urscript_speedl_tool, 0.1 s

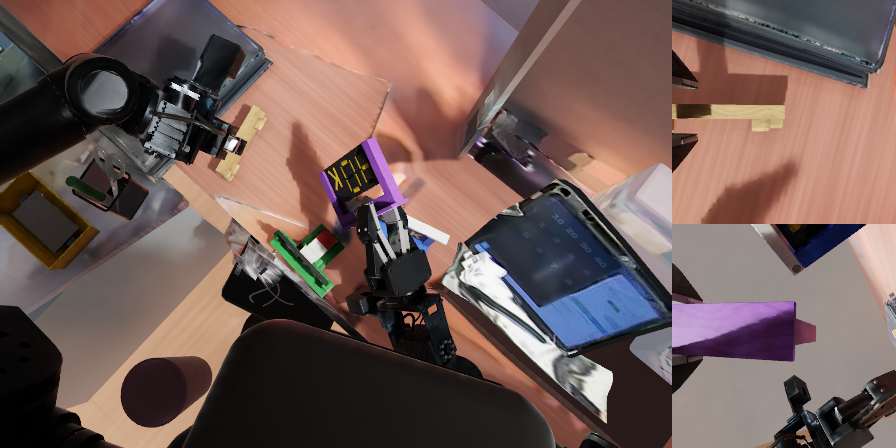R 61 673 159, -31 -29 90, -76 -49 -42, 34. L -184 771 301, 12 97 23, 89 0 -45, 34. Camera 853, 0 98 20, 100 0 0

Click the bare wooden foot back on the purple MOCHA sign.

speedl(in_tool([0.000, 0.000, 0.000, 0.00, 0.00, 0.00]), a=5) # right
rq_move(255) # right
speedl(in_tool([0.020, -0.005, 0.097, 0.00, 0.00, 0.00]), a=5) # left
rq_move(174) # left
